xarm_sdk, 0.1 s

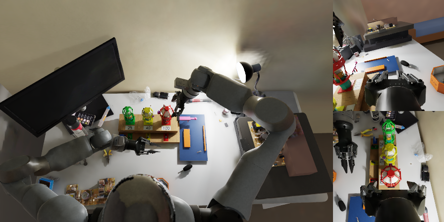R 540 -102 200, 0 39 -92, 100 -6 -2, 88. L 359 -35 111, -3 -91 -41, -98 12 -19, 25. Camera -20 -39 1305, 44 -3 -90, -2 -100 2
right.set_servo_cartesian([539.8, -102.3, 200.5, -178.6, -23.1, 86.0])
right.set_gripper_position(732)
left.set_servo_cartesian([358.7, -34.7, 110.8, -154.9, -63.4, -119.4])
left.set_gripper_position(211)

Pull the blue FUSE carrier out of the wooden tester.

right.set_servo_cartesian([535.3, -114.3, 218.5, -178.6, -22.6, 86.6])
right.set_gripper_position(403)
left.set_servo_cartesian([367.2, -15.5, 112.4, -160.2, -59.3, -114.0])
left.set_gripper_position(201)
